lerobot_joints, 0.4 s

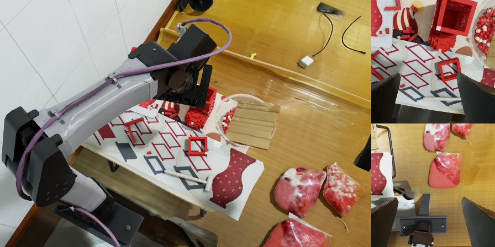R joints -12 85 111 -86 -5 -9, 277 -279 312, 51 -2 -86, -3 -100 0, 87. L joints -18 86 78 -54 -13 -28, 328 146 172, 50 8 -87, 22 -98 3, 76. Camera -20 -21 800, 41 18 -89, 44 -90 1
{"right_j1.pos": -12.2, "right_j2.pos": 84.9, "right_j3.pos": 111.1, "right_j4.pos": -86.3, "right_j5.pos": -5.1, "right_j6.pos": -9.2, "right_grip.pos": 100, "left_j1.pos": -18.1, "left_j2.pos": 86.3, "left_j3.pos": 77.7, "left_j4.pos": -54.3, "left_j5.pos": -13.3, "left_j6.pos": -28.2, "left_grip.pos": 87}

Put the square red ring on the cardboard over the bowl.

{"right_j1.pos": -12.2, "right_j2.pos": 84.9, "right_j3.pos": 111.1, "right_j4.pos": -86.3, "right_j5.pos": -5.1, "right_j6.pos": -9.2, "right_grip.pos": 100, "left_j1.pos": -28.8, "left_j2.pos": 87.5, "left_j3.pos": 65.7, "left_j4.pos": -42.5, "left_j5.pos": -22.9, "left_j6.pos": -46.0, "left_grip.pos": 86}
